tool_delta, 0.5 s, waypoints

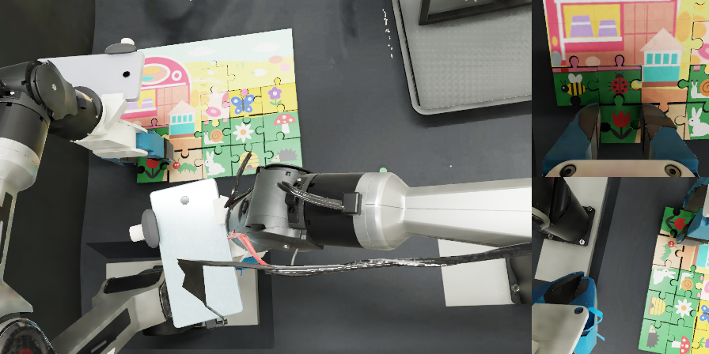R -157 651 49, -42 91 -3, -21 -7 97, 0. L -300 684 192, 0 100 9, 100 0 3, 46. Camera 703, -16 96 21, 99 16 0

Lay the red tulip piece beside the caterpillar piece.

R500500500500500500500 L496501497501503501496
